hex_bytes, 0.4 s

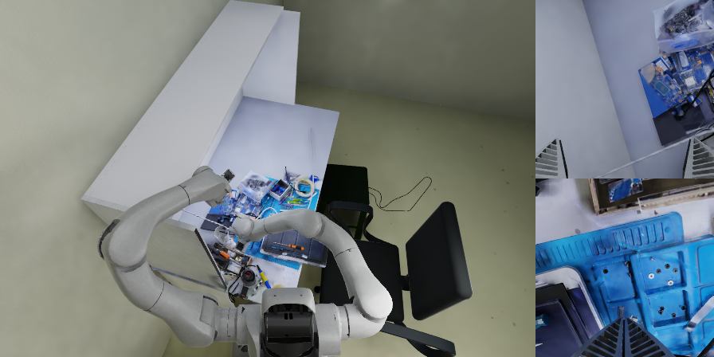R -87 1411 615, 16 95 27, -85 0 52, 0. L -267 1043 657, -27 82 51, 67 53 -51, 119. Camera 1435, -2 82 57, 100 3 0

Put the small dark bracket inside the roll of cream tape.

8247F583B80880A808FFF800800800800800800018
